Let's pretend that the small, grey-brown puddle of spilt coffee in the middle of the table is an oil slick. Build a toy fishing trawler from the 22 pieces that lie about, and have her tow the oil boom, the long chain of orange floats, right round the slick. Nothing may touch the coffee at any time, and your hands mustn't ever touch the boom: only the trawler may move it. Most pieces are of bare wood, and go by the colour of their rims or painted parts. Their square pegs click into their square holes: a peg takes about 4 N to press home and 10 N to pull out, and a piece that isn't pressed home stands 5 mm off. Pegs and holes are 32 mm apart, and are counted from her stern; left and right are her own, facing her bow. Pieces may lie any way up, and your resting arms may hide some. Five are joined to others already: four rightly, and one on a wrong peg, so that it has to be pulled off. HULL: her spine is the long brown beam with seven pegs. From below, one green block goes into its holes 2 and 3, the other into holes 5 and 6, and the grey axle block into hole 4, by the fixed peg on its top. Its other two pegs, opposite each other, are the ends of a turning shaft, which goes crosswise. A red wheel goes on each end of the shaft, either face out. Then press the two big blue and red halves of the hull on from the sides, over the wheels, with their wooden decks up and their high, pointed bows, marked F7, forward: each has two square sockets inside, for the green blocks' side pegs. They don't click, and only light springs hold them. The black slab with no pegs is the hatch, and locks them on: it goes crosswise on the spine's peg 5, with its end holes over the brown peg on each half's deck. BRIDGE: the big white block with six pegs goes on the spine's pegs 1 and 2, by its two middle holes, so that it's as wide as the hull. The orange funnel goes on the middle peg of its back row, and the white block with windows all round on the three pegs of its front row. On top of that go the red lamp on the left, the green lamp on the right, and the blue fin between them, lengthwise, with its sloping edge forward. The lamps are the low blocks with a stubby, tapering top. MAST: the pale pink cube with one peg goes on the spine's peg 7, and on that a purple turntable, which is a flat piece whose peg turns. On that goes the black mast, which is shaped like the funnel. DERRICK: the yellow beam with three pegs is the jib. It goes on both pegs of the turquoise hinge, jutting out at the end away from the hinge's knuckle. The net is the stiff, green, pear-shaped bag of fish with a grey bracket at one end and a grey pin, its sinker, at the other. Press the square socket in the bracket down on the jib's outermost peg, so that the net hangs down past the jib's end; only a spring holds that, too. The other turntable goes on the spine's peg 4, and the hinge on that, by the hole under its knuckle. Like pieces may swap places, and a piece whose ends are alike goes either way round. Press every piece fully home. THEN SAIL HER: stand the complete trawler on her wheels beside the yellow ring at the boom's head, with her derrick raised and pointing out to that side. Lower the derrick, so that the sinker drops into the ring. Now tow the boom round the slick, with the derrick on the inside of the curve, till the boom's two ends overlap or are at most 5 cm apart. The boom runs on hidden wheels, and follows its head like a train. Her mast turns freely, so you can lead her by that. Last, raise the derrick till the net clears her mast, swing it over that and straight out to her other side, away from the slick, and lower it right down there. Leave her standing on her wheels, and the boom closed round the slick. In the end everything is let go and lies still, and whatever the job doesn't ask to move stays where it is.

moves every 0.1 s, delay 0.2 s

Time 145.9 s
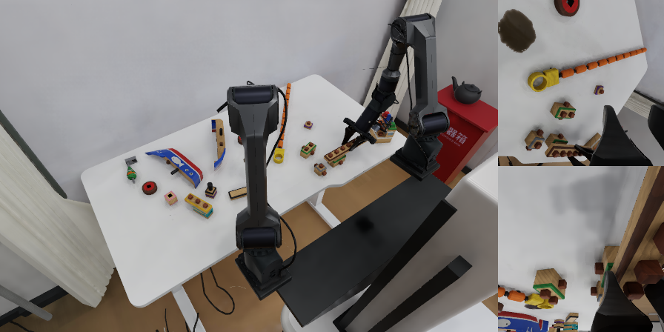C549 R590718464458586472558502419031 L512677463523577560508437578037

L508507512500494496500
L506504509500495497500
L506503507501496497500
L506503507501496498500
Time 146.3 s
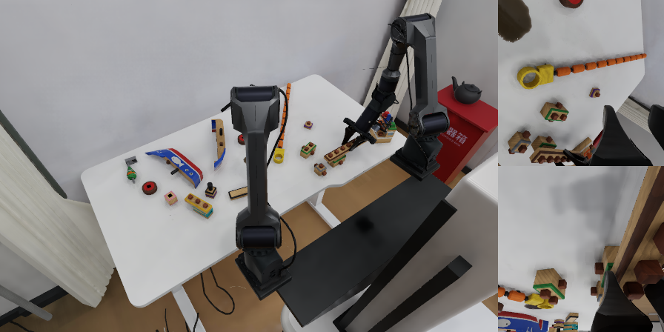C549 R590718464458586472558502419031 L514681468523576561497438579037

L506504507501497498500
L506504507500497498500
L505503506500497498500
L504500505
